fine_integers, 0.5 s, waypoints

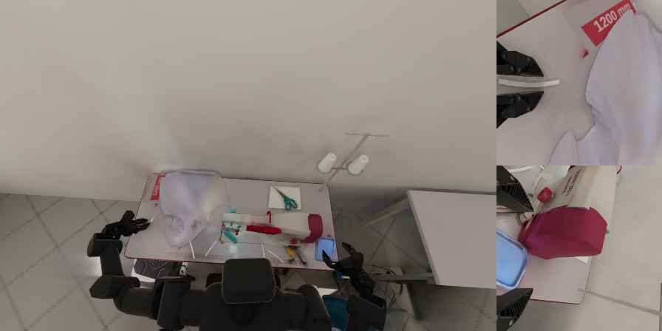R 263 -432 204, 75 31 -59, 38 -93 -1, 108. L 356 617 20, 43 -36 -83, -64 -77 0, 25. Camera 79 4 1325, 48 1 -88, 5 -100 2
26283,-43183,20439,-25976,-5054,-13259,10800,35627,61741,2031,26515,-9641,8176,2463

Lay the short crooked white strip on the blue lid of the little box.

26283,-43183,20439,-25976,-5054,-13259,10800,35827,61751,1631,26565,-9552,8195,0
